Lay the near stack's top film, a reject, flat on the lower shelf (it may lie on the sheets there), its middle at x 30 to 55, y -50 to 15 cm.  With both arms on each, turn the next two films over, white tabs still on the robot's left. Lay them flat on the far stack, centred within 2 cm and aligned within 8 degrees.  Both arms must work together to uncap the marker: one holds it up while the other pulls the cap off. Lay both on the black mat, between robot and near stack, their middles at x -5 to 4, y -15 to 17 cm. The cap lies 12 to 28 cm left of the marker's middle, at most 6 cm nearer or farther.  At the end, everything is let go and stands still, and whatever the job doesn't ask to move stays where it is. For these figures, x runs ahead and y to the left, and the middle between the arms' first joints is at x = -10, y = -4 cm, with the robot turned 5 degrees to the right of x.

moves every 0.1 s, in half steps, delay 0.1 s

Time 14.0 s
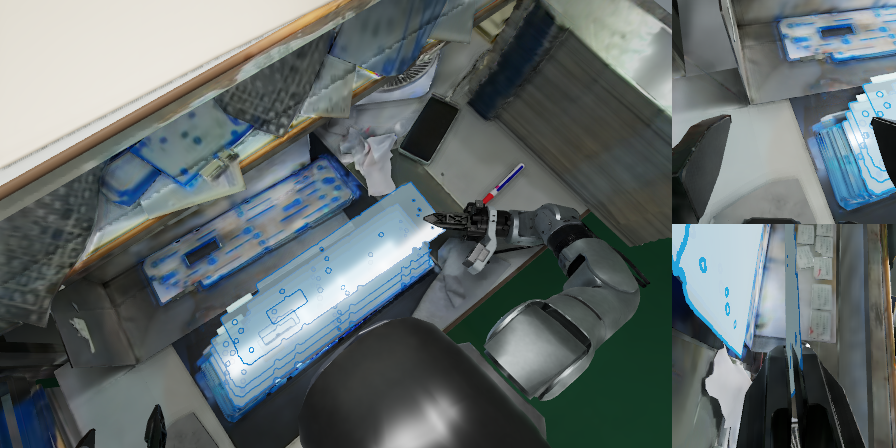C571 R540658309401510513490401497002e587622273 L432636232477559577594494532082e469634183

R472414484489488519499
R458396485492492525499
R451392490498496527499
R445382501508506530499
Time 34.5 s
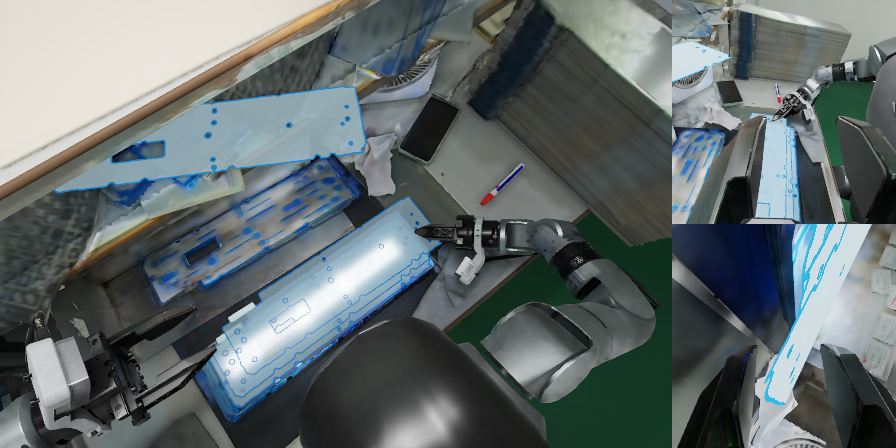C571 R539670306411542517455412484034e591623265 L470592257583512554555487418040e450603196

R497496500500502503480
R497498500500502503490
hold
hold
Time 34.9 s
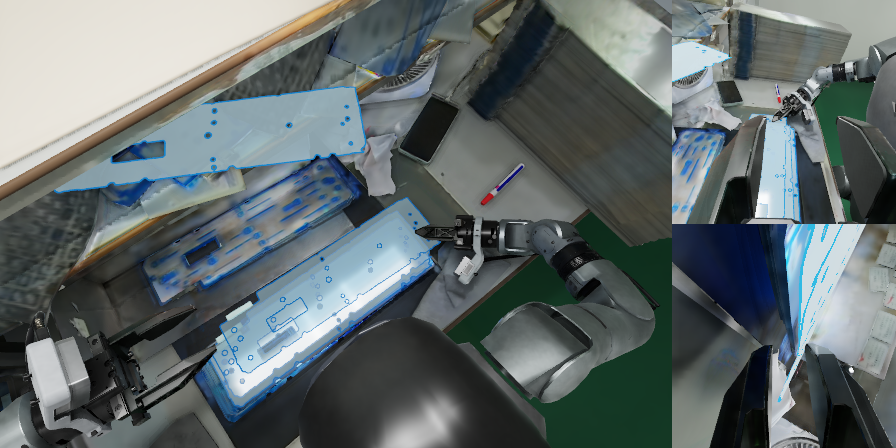C571 R539669307410541518456412484017e591623265 L470592257583512554555487418040e450603196

hold
R500490500496500507500
R500482500493498518500
R501472498488498527500
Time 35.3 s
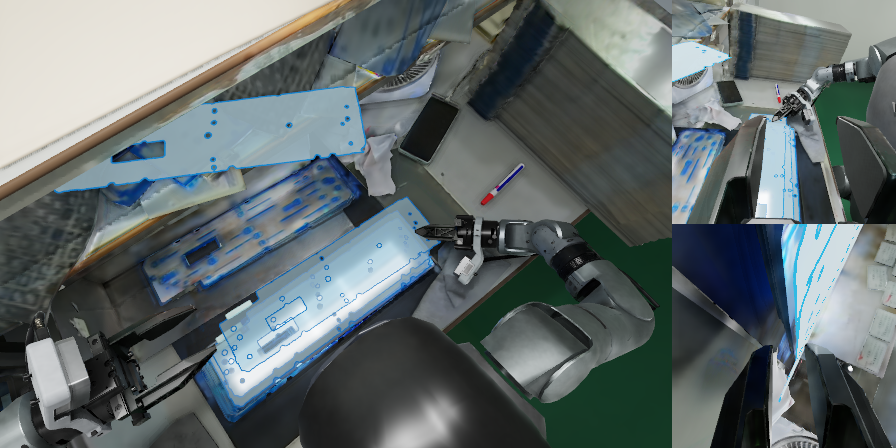C571 R539669307410539518458410485016e590623265 L470592257583512554555487418040e450603196

R501468498487498531500
R501464498486498532500
R500462500485498534500
R501466498487498531500
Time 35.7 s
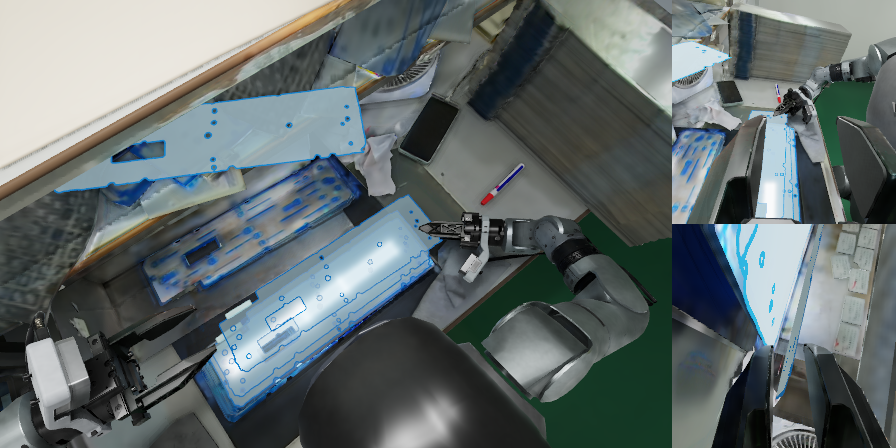C571 R539663306404523515475403491015e590623267 L470592257583512554555487418040e450603196

R501470498487498528500
R501482498492498516500
R501494498495498506500
R501498498499498502485
